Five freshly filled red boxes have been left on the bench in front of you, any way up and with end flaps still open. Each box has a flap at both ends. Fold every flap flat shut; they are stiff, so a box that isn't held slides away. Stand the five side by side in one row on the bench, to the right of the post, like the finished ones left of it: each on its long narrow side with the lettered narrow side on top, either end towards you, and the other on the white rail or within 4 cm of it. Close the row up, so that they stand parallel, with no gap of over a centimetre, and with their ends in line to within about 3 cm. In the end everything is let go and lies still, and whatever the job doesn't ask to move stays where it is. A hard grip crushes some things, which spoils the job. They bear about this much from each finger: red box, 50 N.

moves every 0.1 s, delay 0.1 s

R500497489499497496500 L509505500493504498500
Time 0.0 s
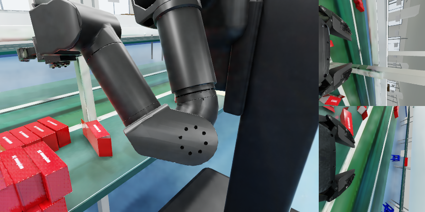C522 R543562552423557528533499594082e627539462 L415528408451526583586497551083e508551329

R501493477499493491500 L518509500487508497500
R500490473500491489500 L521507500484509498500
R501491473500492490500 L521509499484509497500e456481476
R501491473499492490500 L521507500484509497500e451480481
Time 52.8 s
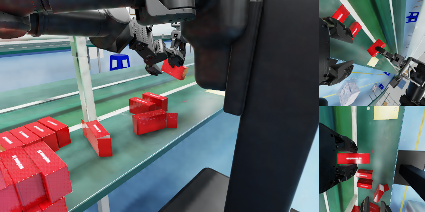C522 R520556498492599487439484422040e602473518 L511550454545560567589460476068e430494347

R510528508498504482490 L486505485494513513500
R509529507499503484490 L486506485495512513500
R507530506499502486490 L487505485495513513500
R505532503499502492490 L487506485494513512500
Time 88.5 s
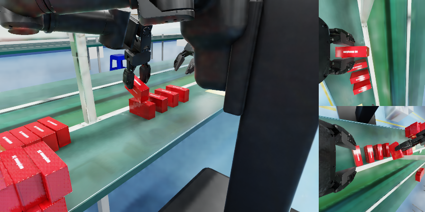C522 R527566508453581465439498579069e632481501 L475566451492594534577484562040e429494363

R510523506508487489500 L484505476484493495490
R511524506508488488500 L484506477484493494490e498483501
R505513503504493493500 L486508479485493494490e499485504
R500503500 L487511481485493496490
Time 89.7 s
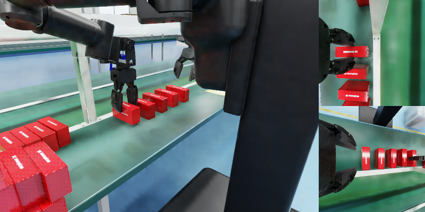C522 R532576510474591469425501567069e625484507 L466586436500600501566499575040e428492365

L502503499499500499515
L501503499499500499515
L501490499500500500513
L502480498500500500506
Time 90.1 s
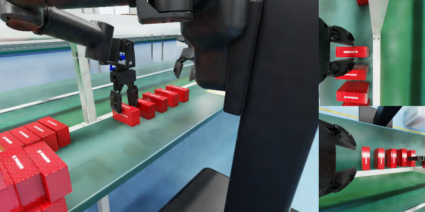C522 R532576510474591469425501566069e625484507 L466586436501600500565499576050e428492365

L501477500
L500487501e499489501
L500489500e499489502
L501489498
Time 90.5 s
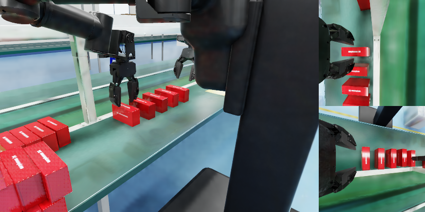C522 R532576510474591469425501566069e625484507 L466580436501600501565499576053e428489364

L501489499
L500491499
L500492499
L501493499
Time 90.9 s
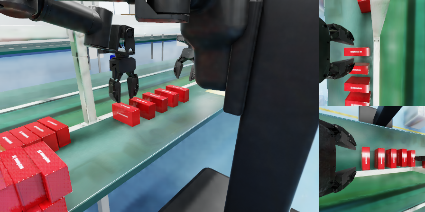C522 R532576510474591469425501566069e625484507 L466576436500600501565499576053e428486364

L501494499
L501494499
L501494498
L501496499
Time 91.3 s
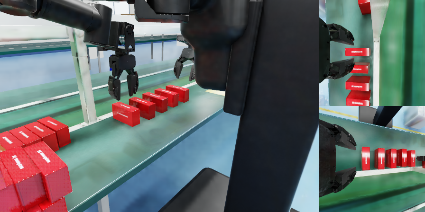C522 R532576510474591469425501566069e625484507 L466573436500600501565499576053e428485364

L501498499
L501499498
L501500498
L501500498
L501500499
hold
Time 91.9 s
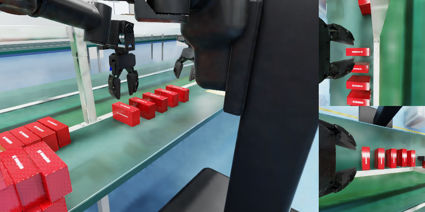C522 R532576510474591469425501566069e625484507 L466572436501600501565499576053e428485363

hold
hold
R500515500 L501500500499500500529
R500529500 L500500500500500500529
R504537497 L499500501500500500523
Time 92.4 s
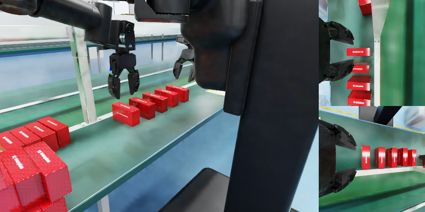C522 R531579511473591469425500566069e623485508 L466572436501600500565499576066e428485364

R504537498 L499500500500500500510
R502537497
R501536495499500500500
R494522486
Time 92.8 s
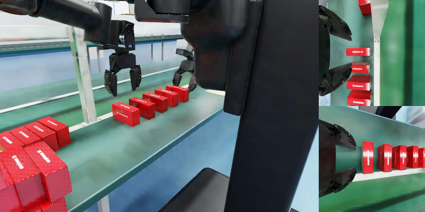C522 R531593510473591469425500566069e619489511 L466572436501600500565499576083e428485364

R487510479
R480502474
R479500473
R478499473
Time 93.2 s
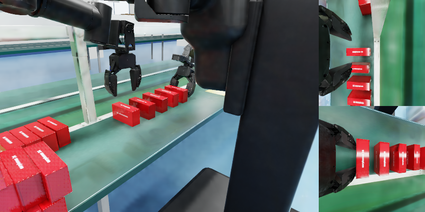C522 R525598503473591469425501566069e613492514 L466572436501600500565499576083e428485364

R478499473
R478499474
R478499474 Le500495502
R478498474 Le500494502
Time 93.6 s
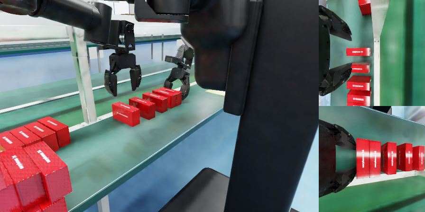C522 R515598491473591469425501567069e604496517 L466572436501600500565499576083e428484364

R478498474
R478499474
R478499473
R478499473
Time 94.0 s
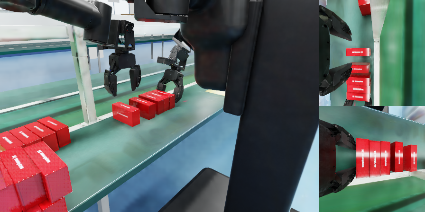C522 R507597483473591469425501567069e595499519 L466572436500600500565499576083e428483364

R479499473
R480499475
R481500477e471506500
R486500483e477503500
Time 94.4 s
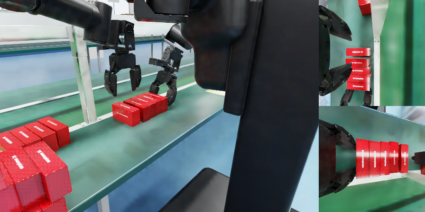C522 R498597472473591469425501566069e584503520 L466572436501600500565499576083e428483364

R491500489
R501490501500500500513
R508479508500500500513
R506469509501501500510
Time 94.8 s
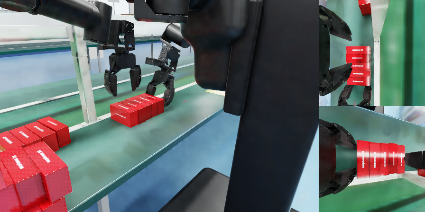C522 R496595470473591468425501566074e579503520 L466572436501600500565499576083e428483364

R502465503501500500505
R499464500
R499475501
R499480501
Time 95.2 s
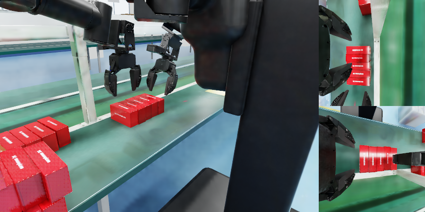C522 R497582471473591469425501566082e581497522 L466572436501600500565499576083e428483364

R501481501
R500482502
R501486501
R501489501
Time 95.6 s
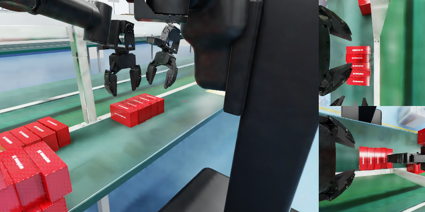C522 R497575471473591469425500566082e582494522 L466572436501600500565499576083e428483364

R501490501
R501492501
R501494501
R502494501
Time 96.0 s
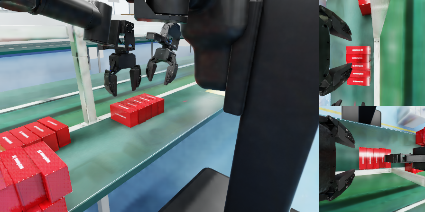C522 R497571471473591469425500566082e582492522 L466572436501600500565499576083e428483364

R502494501
R501494501
R501496500
hold
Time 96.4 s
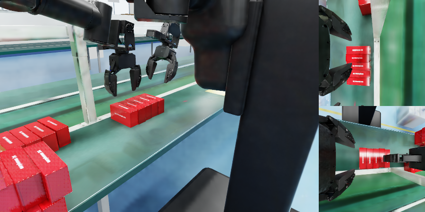C522 R497569471473591469425500566082e582491522 L466572436501600500565499576083e428483364

hold
hold
hold
hold
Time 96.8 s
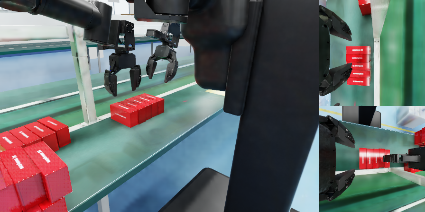C522 R497568471473591469425500566082e582491522 L466572436501600500565499576083e428483364

hold
hold
hold
hold
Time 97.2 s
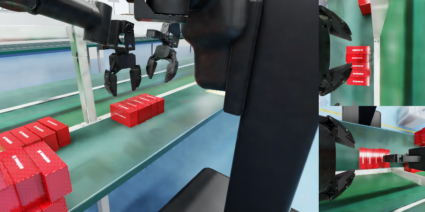C522 R497568471473591469425500566082e582491522 L466572436501600500565499576083e428483364

hold
hold
hold
hold
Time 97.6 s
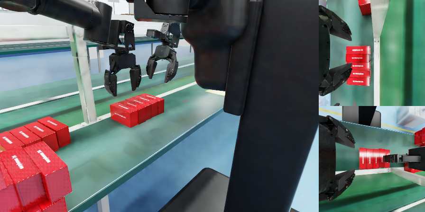C522 R497568471473591469425500566082e582491522 L466572436501600500565499576083e428483364

done
